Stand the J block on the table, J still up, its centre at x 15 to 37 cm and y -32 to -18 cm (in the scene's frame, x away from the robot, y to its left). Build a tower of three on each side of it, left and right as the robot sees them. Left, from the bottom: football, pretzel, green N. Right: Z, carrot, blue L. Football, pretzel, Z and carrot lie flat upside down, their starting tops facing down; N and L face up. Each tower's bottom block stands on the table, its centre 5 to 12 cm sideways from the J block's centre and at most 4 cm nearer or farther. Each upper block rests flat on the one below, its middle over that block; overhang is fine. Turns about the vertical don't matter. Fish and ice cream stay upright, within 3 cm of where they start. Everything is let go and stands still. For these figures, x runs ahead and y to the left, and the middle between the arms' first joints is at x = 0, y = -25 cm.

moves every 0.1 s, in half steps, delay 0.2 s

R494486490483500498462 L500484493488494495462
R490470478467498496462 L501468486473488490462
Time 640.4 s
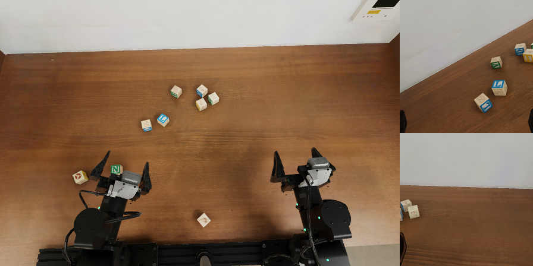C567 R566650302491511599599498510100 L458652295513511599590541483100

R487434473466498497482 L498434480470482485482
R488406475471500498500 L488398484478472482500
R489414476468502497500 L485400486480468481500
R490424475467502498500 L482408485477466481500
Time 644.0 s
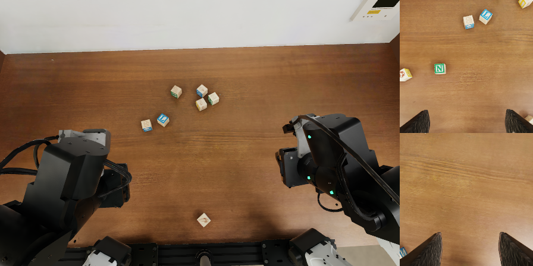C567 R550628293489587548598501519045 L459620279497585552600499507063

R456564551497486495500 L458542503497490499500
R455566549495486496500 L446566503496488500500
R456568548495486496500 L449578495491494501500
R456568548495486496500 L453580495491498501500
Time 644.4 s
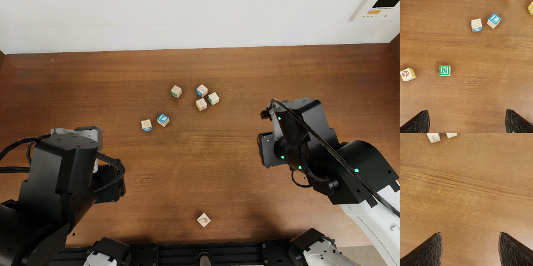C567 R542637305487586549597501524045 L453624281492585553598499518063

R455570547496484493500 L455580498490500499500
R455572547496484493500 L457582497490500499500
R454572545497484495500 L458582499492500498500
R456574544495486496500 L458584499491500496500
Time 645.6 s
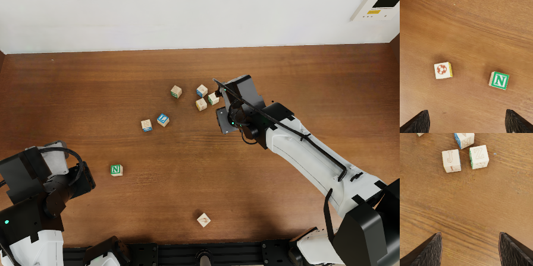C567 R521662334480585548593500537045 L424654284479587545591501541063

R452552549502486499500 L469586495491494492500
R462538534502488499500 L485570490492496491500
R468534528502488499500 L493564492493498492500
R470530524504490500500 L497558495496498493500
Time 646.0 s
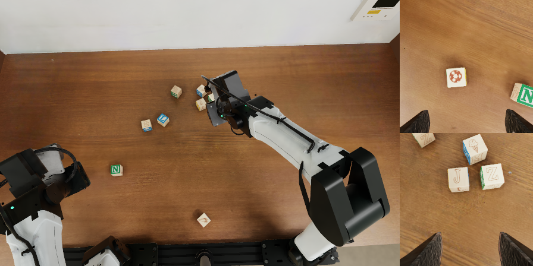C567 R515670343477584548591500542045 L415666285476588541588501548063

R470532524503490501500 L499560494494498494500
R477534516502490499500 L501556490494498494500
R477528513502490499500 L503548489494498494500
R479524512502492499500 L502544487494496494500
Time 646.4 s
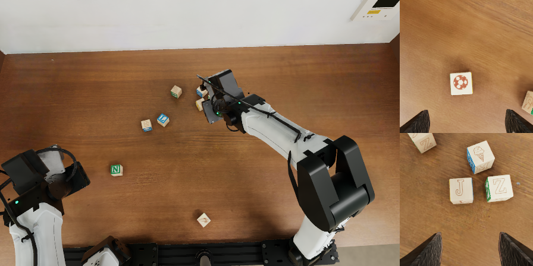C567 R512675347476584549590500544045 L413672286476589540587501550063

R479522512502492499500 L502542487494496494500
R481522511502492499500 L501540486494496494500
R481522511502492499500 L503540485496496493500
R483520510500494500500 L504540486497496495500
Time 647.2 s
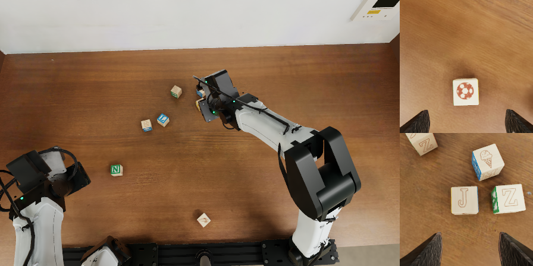C567 R509679350474583549589500546045 L410677287475589539585501552063

R489510502 L510524485497498495500
R489510502 L510522485497500495500
R491510501 L507518489
R493506500 L504510495
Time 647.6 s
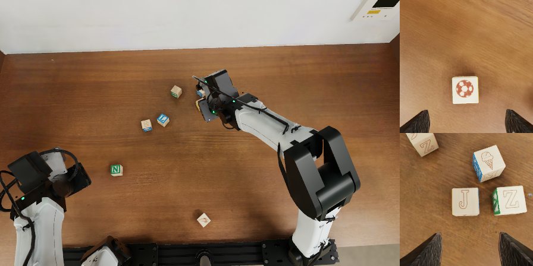C567 R509680350474583549588500547045 L411679286476590537585501553063

R496500500 L503506498
hold
hold
hold
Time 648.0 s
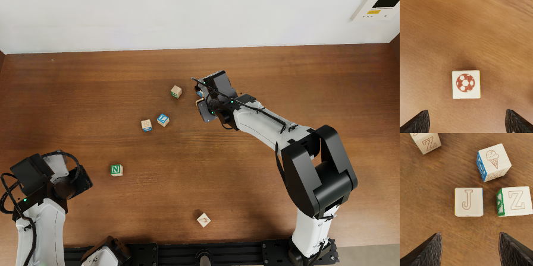C567 R508680350473583548588500548045 L411680285477590536585501553063

hold
R493514508 L498512508
R488528519499498498500 L495526515500498500500
R486544524 L496542516
R487550521 L498546513
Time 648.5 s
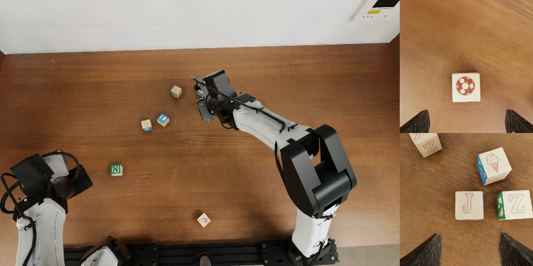C567 R507681351473583549587500548045 L410681286476590538585500553063

R490544519 L499540510
R489534518 L499532510
R494520510 L501520506
R496516509 L501518506
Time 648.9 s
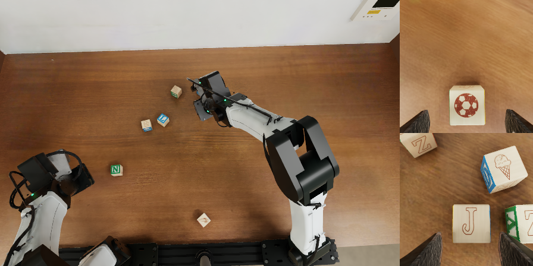C567 R505689355473584548587500549045 L409688288477590537584500554062

R496514509 L501516506
R496518509 L501516506
R497520506 L502516503
R497520506 L501516506
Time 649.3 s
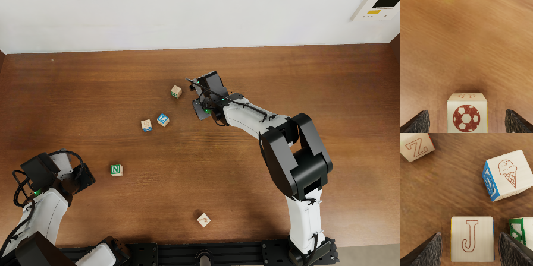C567 R504691357473583548587500549045 L408691289477590537584499554062

R498518508 L501516506
R497516506 L502514503
R499512503 L504508502
R500508500 L504504502
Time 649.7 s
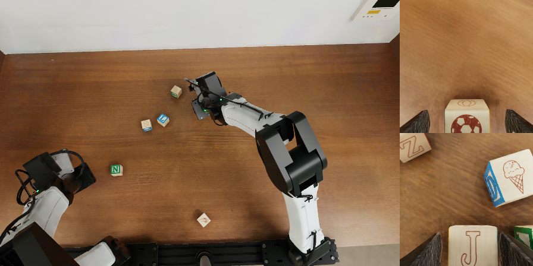C567 R503694359473584548587500549045 L408693290477590537584499554062

R502504499 L504502502
L504502502
R502504499 L502502503
hold
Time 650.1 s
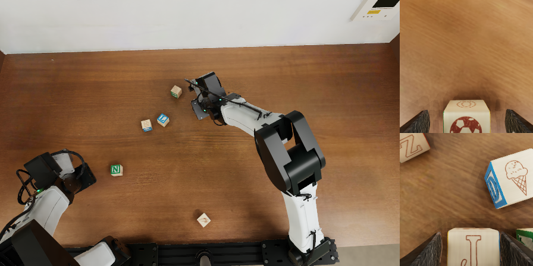C567 R503694359473584548587500549045 L408694290477590537584499554062

hold
hold
hold
hold
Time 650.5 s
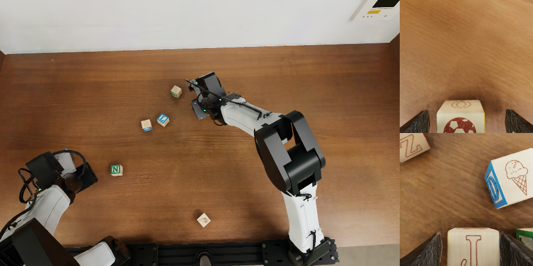C567 R503695359473584548587500549045 L408694291478590537584499554062

hold
hold
R500500500500500500475 L498498501500502500460
R502500499500500500475 L498498501500502500460
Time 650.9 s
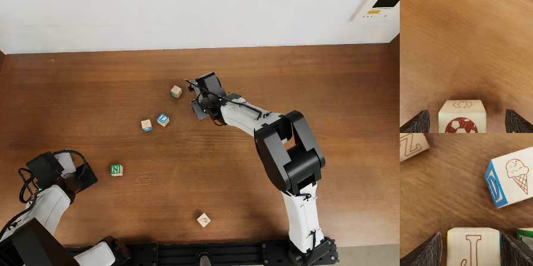C567 R503695359473584548587500549045 L408694290477590536584500554062

R502500499500500500488 L498498501500500500479
R502500499500500500490 L499498503500500500491
R502502499500500500490 L498498501500500500491
R502502499500500500490 L499498503500500500491
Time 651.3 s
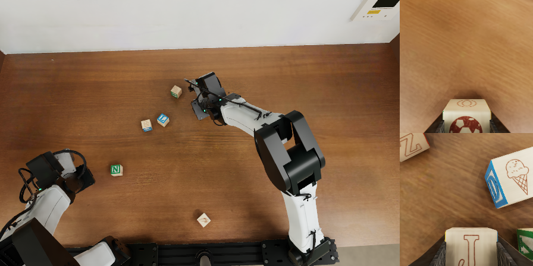C567 R503695359473584548587500549030 L408694290477590536584500554030

R497472506 L496464505
R492442514 L493430508
R491400517 L509396516516510495490
R490366519507500505490 L519368528535520493490
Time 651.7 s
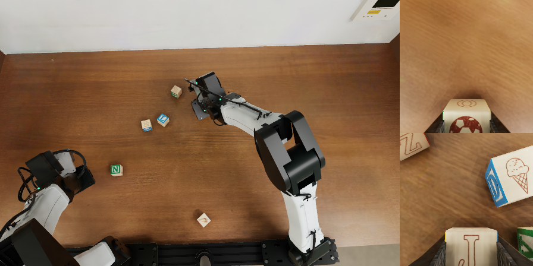C567 R503694358474585546587500549030 L409693289480592533584499554030

R498376497509498504490 L539376528542526489490
R501380486513496506490 L551394524542528485490
R502390476514496508490 L554412522538526485490
R510426453507496505490 L558414520537526483490
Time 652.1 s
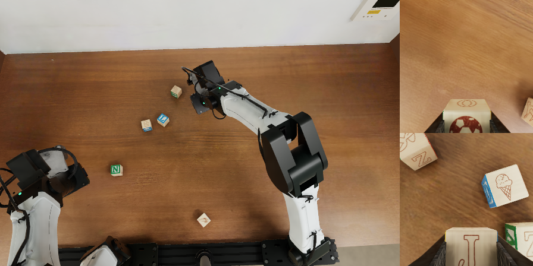C567 R503685359476587544587500550030 L414678289487590542587490548030

R517462433504494502490 L560410521539526484490
R517480430501494502490 L558410520538524485490
R518482432503494501490 L561410518538524485490
R518478434504494502490 L565410516538526482490
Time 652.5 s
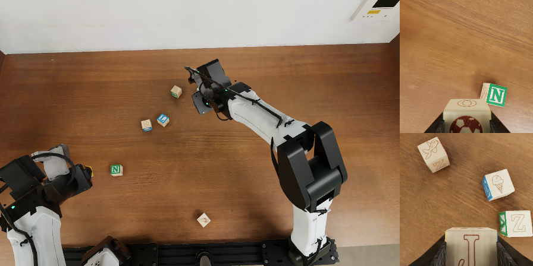C567 R505677351473585545586500552030 L425667289503583555590475534030

R517478437506496503490 L565412513537526483490
R516482435505496504490 L568410514539526484490
R517488433504494502490 L572408512539526484490
R517492437 L570412510537526483490
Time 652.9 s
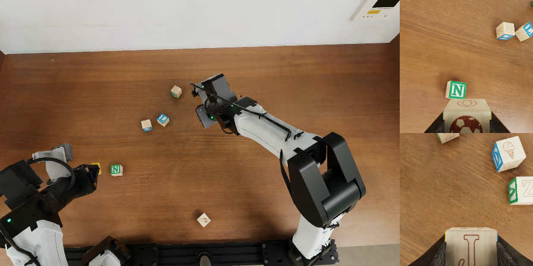C567 R507678343472585545584500553030 L433658289514576564590464523030

R517494437504496502490 L575412510536526482490
R517498437504496502490 L578412508537526481490
R518500439 L578414503535526480490
R518504439504496502490 L579412501534526478490
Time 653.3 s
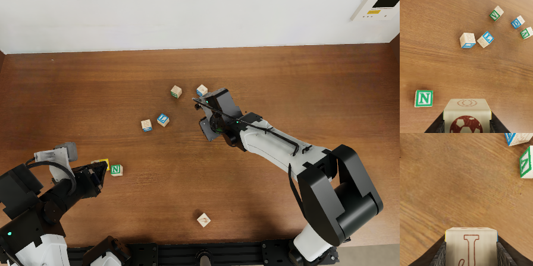C567 R509680333470584545583500556030 L443649290526565572589455507030

R521506440 L582412499533526477490
R522508441503496501490 L580414498533524477490
R520512442 L580414495532524475490
R517514446503496501490 L578422492526524473490
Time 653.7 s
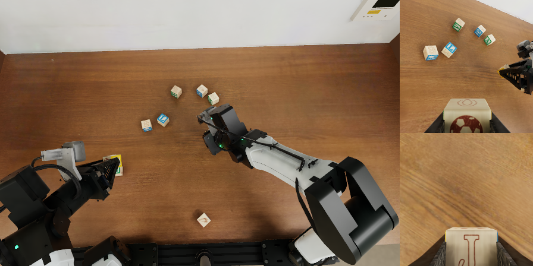C567 R512684324469584544581500558030 L454638290540551576585449490030

R517516449 L575434489521522472490
R516506463 L555456487510516478490
R513506474 L548472486506514478490
R510504481505500501490 L541478490505512481490
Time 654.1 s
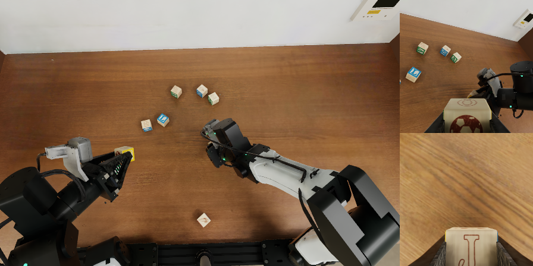C567 R514689315468585542579500561030 L466624290553532578578446469030

R511508480 L540480489504512484490
R513510479 L532488488501510486490
R513508483 L525494490500506488490
R510506485 L521496492502504492490
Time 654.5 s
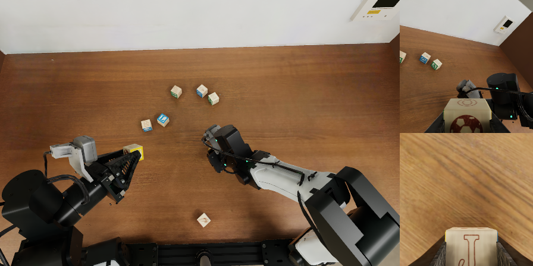C567 R514692313466584543579500562030 L471619289560525576572443462030

R510508485 L518498494502504492490
R512508484500500500490 L516500495503504494490
R514512485 L513500495501504495490
R514512485 L513502495501502495490
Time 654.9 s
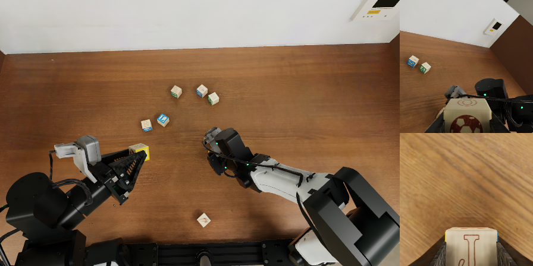C567 R514692312465583544578500562030 L474617289563521575570442458030

R512510489 L509502495
R512508489 L504506495
R512506489 L501508497
R512508489 L501510497
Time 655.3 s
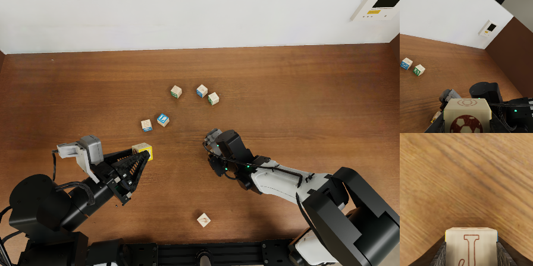C567 R514693312465583544578500562030 L476616288564519574568441456030

R512508489 L501508497
R509504492 L502508496
R503498498 L502506496
R501494502 L501504497
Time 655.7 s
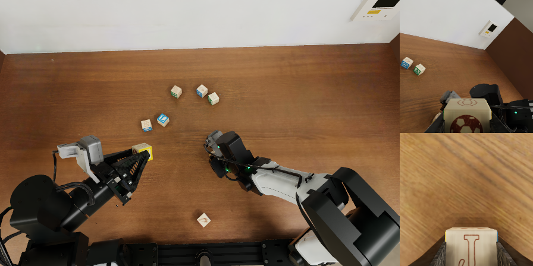C567 R515694310466584543578500562030 L476617288564519574568440457030

R501494502
R501494502
R501494502
R499494503
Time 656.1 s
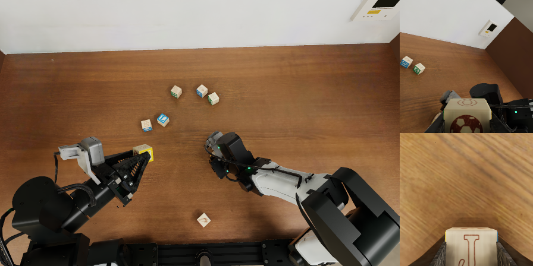C567 R516695310466584543578500562030 L476617288564519574567440457030

R499494503
R499496503
hold
hold
hold
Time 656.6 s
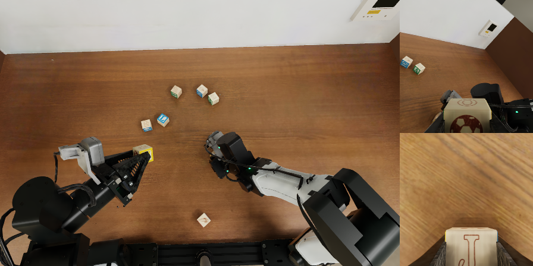C567 R516694310466583543578500562030 L476617288564519574567440457030

R500500500500500500531
R500500500500500500531
R500500500500500500518
hold
hold
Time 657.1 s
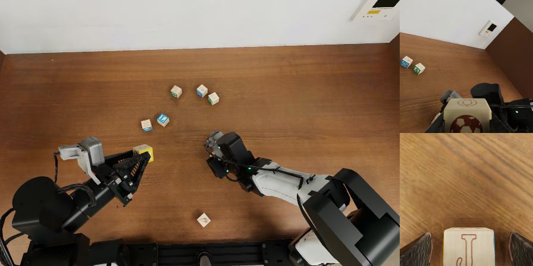C567 R516694310466583543578500562059 L476617288564519574567440457030

hold
R500470500
R500440500
R493440508
R482420522508500507500
R487418517505500504500
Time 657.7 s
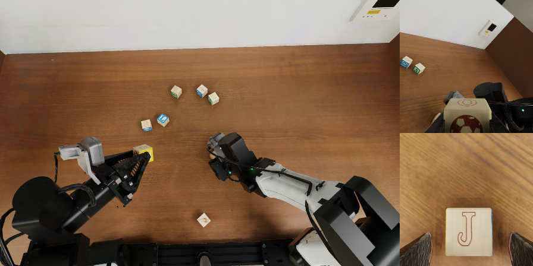C567 R518691307468585541578500562060 L476617288564519574567440457030

R488410516505500504500
R482402517496506516500
R484404512482510524500
R481406504471514530500
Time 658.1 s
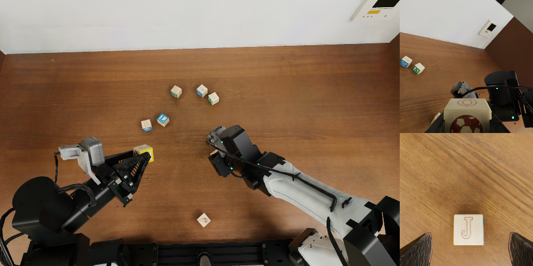C567 R517678308467585541579501562060 L476617288565518574567440456030

R476404502468514537500
R470402496466514541500
R470402492464514542500
R470402487462514543500
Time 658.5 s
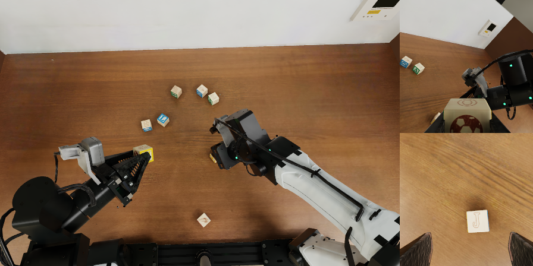C567 R517667307462587530583518553060 L476617288565518574567440456030

R470400487462514543500
R470400485462514543500
R470400485462514543500
R471402482461514541500
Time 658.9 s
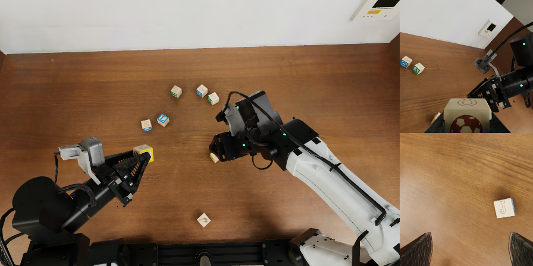C567 R515654304450585516583541539060 L476617288565518574567440456030

R471402482461514541500
R471404482460514542500
R471404482459514540500
R470406480457512541500 L511484496508504491490
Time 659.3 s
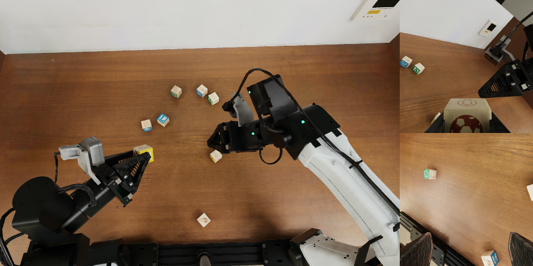C567 R513640301437578506577561521060 L476617288565518574567440456030

R470406480457512541500 L521468492519508480490
R471408478456514539500 L530462487520510470490
R470408476453514539500 L535466484514512464490
R471406473453514539500 L535472489508512461490
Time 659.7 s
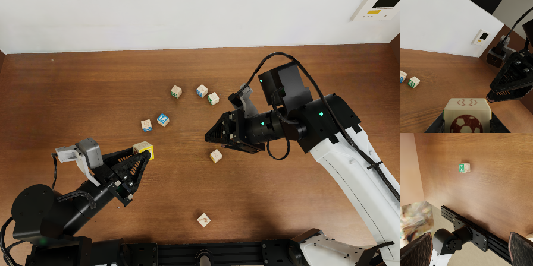C567 R510625298423564497564577499060 L478611287567503574563446445030

R471402470453514539500 L532472495507508459490
R481422479467508531500 L515486505496500470490
R478428478469506527500 L509488511496498472490
R476434479471506526500 L508482514503496473490
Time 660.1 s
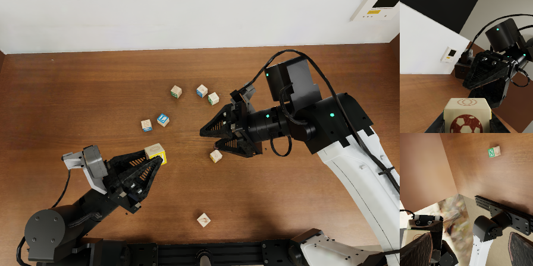C567 R506614294414550493550583476060 L486606283575484565547444431030

R476438479472506523500 L512482514504498475490
R483454475475502517500 L506500522493496481490
R481472474474500515500 L502502527492494482490
R479482480477500513500 L504500523495494484490
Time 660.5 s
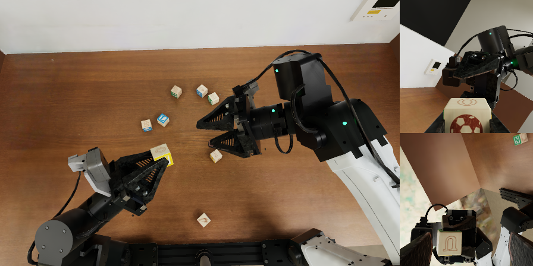C567 R504605293408540494539585466060 L488602282574471560539446426030

R478490478476500511500 L505500520495496484490
R481494479475500510500 L503504521495496487490
R482494480477500509500 L503502521495496487490
R485496481478498506500 L505502520496496489490
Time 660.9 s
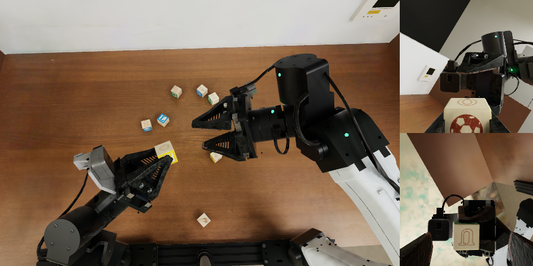C567 R501602292406533494533586461060 L490601283573465559536446424030

R485496481481498507500 L506502518496496489490
R485498486484498505500 L503504517496496489490
R490502487486498504500 L498504517493496492490
R492504491489496502500 L497506518492494493490
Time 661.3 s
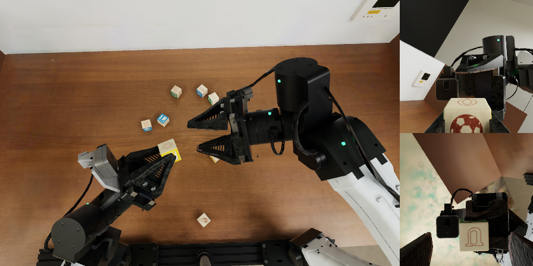C567 R499600290405529494529584454060 L491600284572460557533447421030

R494506494493496500500 L496504514492496493490
R494506494496496500500 L496504514493496495490
R494506494 L496506514493496495490
R494506494 L497504511494496497490
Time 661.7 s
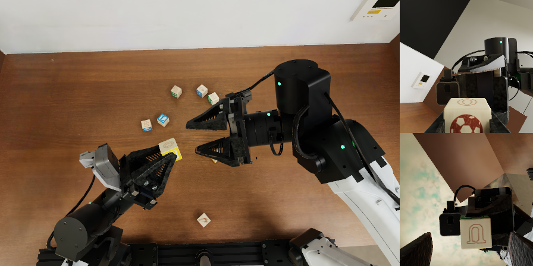C567 R499600290404528493527583451060 L491600284571459557532447422030

R495506496 L497502506
R496504498
R497504499
R498504501
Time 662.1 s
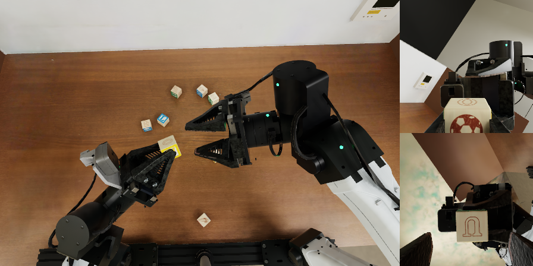C567 R498600289404528492528582450060 L491600286569459560533444424030

R498504501
R498504501
hold
hold
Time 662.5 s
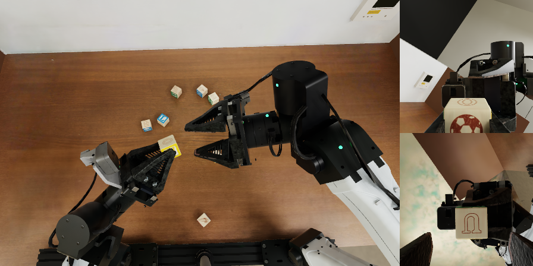C567 R498601289404527491528582450060 L491601286569460560533443424030

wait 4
R487508505500498500500
R472514507501498502500
R464516502
R467514496
R475510496495506496500
R479506500497506495500
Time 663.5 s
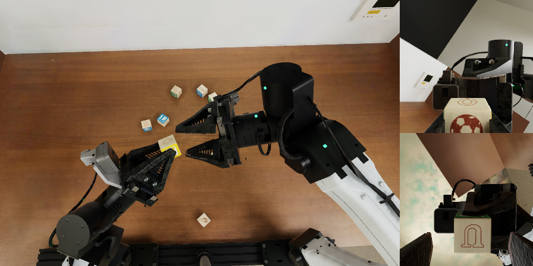C567 R493602288404525488528584453060 L491601286569460560533443424030

R487508505497508495500
R488504507498508497500
R487502505499508498500
R486504504499508498500
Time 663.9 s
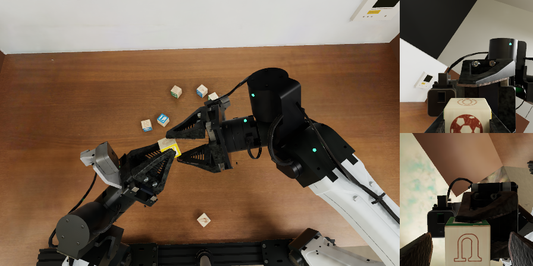C567 R490603286404526487529583453060 L491601286569460560533443424030

R488506503498508497500
R490504503498508497500
R494504506498508497500
R498502508498508497500
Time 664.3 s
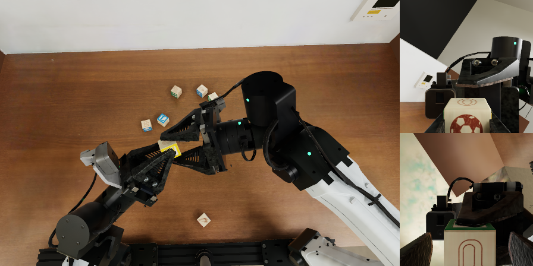C567 R487603285404526487529583453060 L491601286569460560533443424030

R499502510499506498500
R500502512499506498500
R501502509499506498500
R501502509499506498500
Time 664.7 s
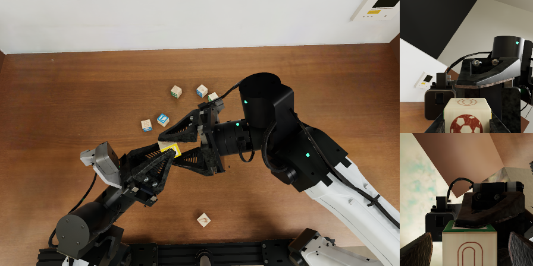C567 R487603285404527488529583452060 L491601286569460560533443424030

R502502508
R501500506
hold
hold
hold
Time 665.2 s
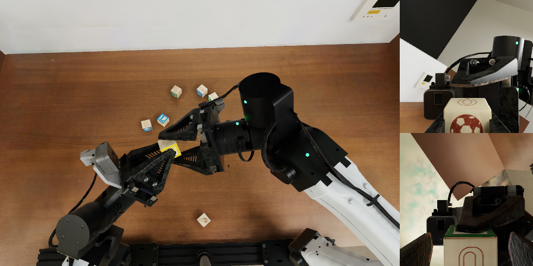C567 R487603286404527490529583452060 L491601286569460560533443424030

hold
R500498500500500500460
R500498500500500500460
R500498500500500500482
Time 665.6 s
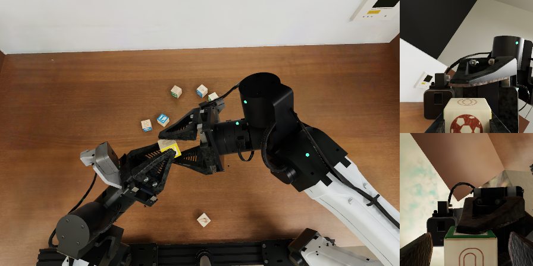C567 R487603286404527490529583451038 L491601286569460560533443424030

R500498500500500500491
R500498500500500500491
R500498500500500500491
L500498500500500500531
L502498499500500500531
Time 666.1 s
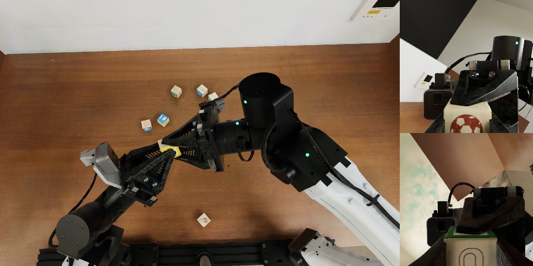C567 R487603286404527490529583451030 L491601286569460560533443424030

L500498500500500500518
hold
hold
hold
